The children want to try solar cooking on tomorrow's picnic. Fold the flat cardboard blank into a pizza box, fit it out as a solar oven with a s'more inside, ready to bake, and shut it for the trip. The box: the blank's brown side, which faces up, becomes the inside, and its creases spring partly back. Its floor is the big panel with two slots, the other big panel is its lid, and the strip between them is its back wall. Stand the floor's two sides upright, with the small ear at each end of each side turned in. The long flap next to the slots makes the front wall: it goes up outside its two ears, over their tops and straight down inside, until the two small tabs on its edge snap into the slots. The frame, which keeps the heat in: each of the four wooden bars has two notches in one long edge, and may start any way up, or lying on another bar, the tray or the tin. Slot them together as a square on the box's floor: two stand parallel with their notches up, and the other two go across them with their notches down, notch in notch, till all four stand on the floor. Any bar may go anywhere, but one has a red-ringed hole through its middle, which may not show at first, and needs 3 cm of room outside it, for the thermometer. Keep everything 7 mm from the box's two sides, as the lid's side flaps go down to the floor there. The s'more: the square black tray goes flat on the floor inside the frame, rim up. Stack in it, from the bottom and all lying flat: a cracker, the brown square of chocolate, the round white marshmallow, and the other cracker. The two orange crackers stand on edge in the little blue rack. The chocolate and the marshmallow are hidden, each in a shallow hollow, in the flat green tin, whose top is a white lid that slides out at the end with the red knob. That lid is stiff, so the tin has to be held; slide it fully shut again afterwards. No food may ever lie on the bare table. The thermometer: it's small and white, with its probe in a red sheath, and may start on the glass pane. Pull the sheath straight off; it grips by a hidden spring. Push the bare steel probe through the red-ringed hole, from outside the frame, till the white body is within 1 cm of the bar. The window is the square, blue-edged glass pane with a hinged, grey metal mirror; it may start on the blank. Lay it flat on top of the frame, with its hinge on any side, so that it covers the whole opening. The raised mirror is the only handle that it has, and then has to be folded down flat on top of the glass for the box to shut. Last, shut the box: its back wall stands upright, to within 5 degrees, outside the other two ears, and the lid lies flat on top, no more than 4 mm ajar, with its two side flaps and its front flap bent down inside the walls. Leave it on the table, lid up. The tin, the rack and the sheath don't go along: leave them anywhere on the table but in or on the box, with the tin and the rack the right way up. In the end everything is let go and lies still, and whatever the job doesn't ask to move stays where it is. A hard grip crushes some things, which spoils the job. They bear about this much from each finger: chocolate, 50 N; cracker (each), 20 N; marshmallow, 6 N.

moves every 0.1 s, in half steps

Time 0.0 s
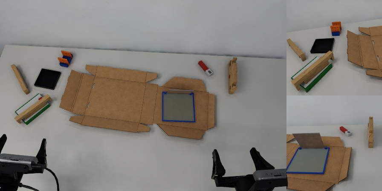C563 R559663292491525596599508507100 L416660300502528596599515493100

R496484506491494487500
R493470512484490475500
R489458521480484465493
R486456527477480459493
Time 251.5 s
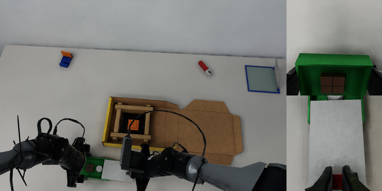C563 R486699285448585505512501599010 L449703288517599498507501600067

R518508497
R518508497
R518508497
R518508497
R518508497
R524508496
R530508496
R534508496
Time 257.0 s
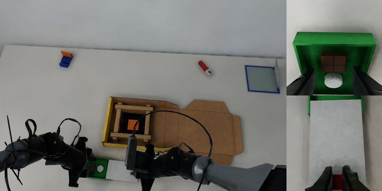C563 R490699285448585505512501599010 L455701287535594496509501600038

L496506496
L498504498
hold
hold
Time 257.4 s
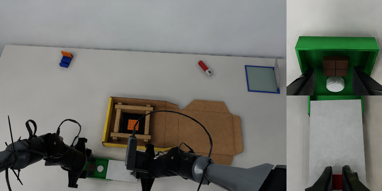C563 R490699285448585505512501599010 L454702287534594496509501600038

L500502500
L500504500
L500506500
L500508500
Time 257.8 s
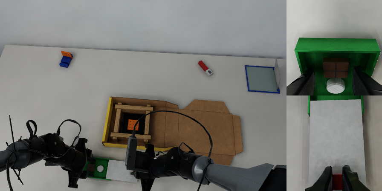C563 R490699285448585505512501599010 L454702287534594496509501600038

L500508500
L500508500
L500500500
L500500500
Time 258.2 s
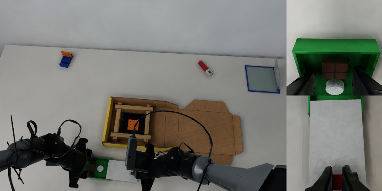C563 R490699285448585505512501599010 L455703287535594496509501600038

hold
hold
L498500500
L498498500
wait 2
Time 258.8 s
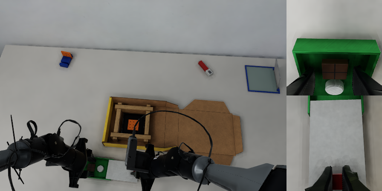C563 R490699285448585505512501599010 L455703287534594496508501600038

hold
hold
hold
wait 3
L500498502502500500495
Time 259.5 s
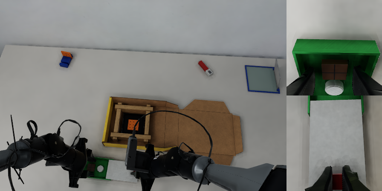C563 R490699285448585505512501599010 L454703287534594496508501600037

L500498502502500500495
L500498500500500500490
L502498500500500498490
L502498500500500498490
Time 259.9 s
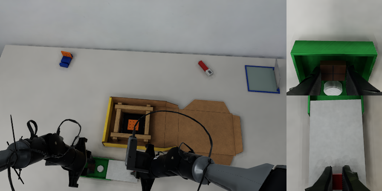C563 R490699285448585505512501599010 L454703287534594497508500600026

L502498498500502498493
L502498498500500498495
hold
hold
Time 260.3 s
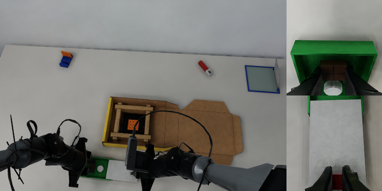C563 R490699285448585505512501599010 L454703287534594497508500600023

L502500498500500500506
hold
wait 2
L500492500
L498486500
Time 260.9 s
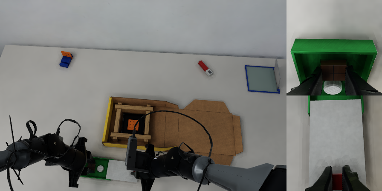C563 R490699285448586505512501599010 L454702287534594497508500600023

L498482498
L498480500
L509456513
L518432529
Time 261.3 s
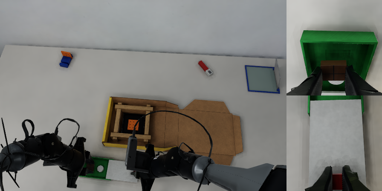C563 R490699285448586505512501599010 L455698287535594496508501600023

L533438550
L542456561
L551470567
L539484550
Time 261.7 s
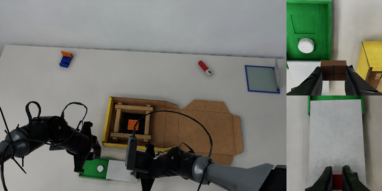C563 R490699285448586505512501599010 L460690296535594498508499600023

L541488549
L548490555
L556488566
L543492551
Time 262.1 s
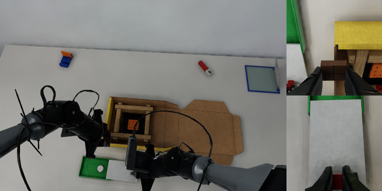C563 R490699285448586505512501599010 L469688306535594497508500600023

L543496549
L550498553
L558498560
L547498547
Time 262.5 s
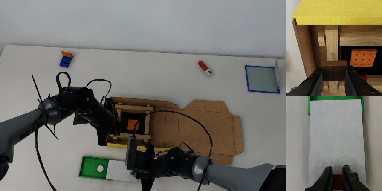C563 R490699285448586505512501599010 L475687313535594497508500600023

L541500539
L536502534500498502500
L534504532
L530504528
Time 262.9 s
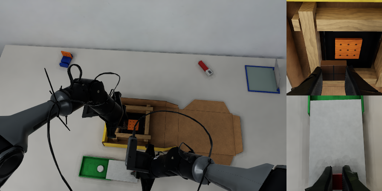C563 R490699285448586505512501599010 L482688320535594497507500600023

L526504524
L521504521
L519502517
L517502517
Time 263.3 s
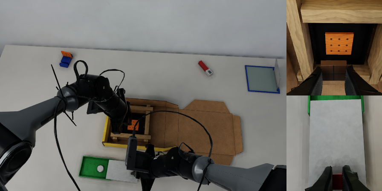C563 R490699285448586505512501599010 L485688323534594497507500600023

L517502515
L517504515
L515504511
L511502509
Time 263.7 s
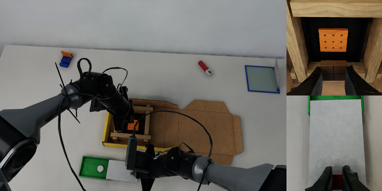C563 R490699285448586505512501599010 L486688324534594497507500600023

L508502505
L506502504
L506502504
L506502504
